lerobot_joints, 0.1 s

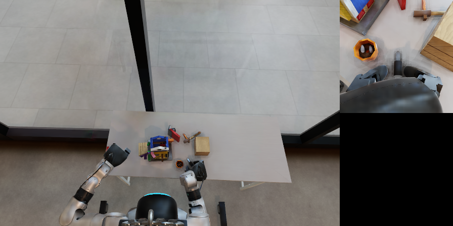R joints -11 -9 13 -9 19 81 -65, 274 -163 13, 48 33 -82, 53 -85 -3, 30, tips -21 68 129, -22 104 123, -51 43 53. L joints -7 70 -10 -25 44 -8 -12, 281 190 172, 26 11 -96, 58 -81 6, 0, tips 18 80 120, 12 81 120, 47 33 51. Camera 31 -30 1110, 45 -1 -89, 0 -100 2
{"right_j1.pos": -11.0, "right_j2.pos": -9.2, "right_j3.pos": 12.8, "right_j4.pos": -9.5, "right_j5.pos": 19.1, "right_j6.pos": 80.6, "right_j7.pos": -65.2, "right_grip.pos": 30, "right_thumb_x.pos": -20.6, "right_thumb_y.pos": 68.0, "right_thumb_z.pos": 129.4, "right_index_x.pos": -21.6, "right_index_y.pos": 104.1, "right_index_z.pos": 123.5, "right_middle_x.pos": -50.7, "right_middle_y.pos": 42.7, "right_middle_z.pos": 53.3, "left_j1.pos": -7.5, "left_j2.pos": 69.6, "left_j3.pos": -10.2, "left_j4.pos": -24.6, "left_j5.pos": 44.5, "left_j6.pos": -8.4, "left_j7.pos": -11.8, "left_grip.pos": 0, "left_thumb_x.pos": 18.1, "left_thumb_y.pos": 80.2, "left_thumb_z.pos": 120.5, "left_index_x.pos": 11.8, "left_index_y.pos": 80.6, "left_index_z.pos": 119.7, "left_middle_x.pos": 47.2, "left_middle_y.pos": 33.2, "left_middle_z.pos": 50.8}

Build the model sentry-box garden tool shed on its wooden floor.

{"right_j1.pos": -11.6, "right_j2.pos": -9.5, "right_j3.pos": 12.9, "right_j4.pos": -8.0, "right_j5.pos": 19.0, "right_j6.pos": 79.8, "right_j7.pos": -64.9, "right_grip.pos": 36, "right_thumb_x.pos": -20.6, "right_thumb_y.pos": 68.1, "right_thumb_z.pos": 129.4, "right_index_x.pos": -21.4, "right_index_y.pos": 103.5, "right_index_z.pos": 123.3, "right_middle_x.pos": -50.7, "right_middle_y.pos": 42.7, "right_middle_z.pos": 53.2, "left_j1.pos": -7.5, "left_j2.pos": 69.6, "left_j3.pos": -10.2, "left_j4.pos": -24.6, "left_j5.pos": 44.5, "left_j6.pos": -8.4, "left_j7.pos": -11.8, "left_grip.pos": 0, "left_thumb_x.pos": 18.1, "left_thumb_y.pos": 80.5, "left_thumb_z.pos": 120.3, "left_index_x.pos": 11.8, "left_index_y.pos": 80.8, "left_index_z.pos": 119.8, "left_middle_x.pos": 47.2, "left_middle_y.pos": 33.2, "left_middle_z.pos": 50.7}
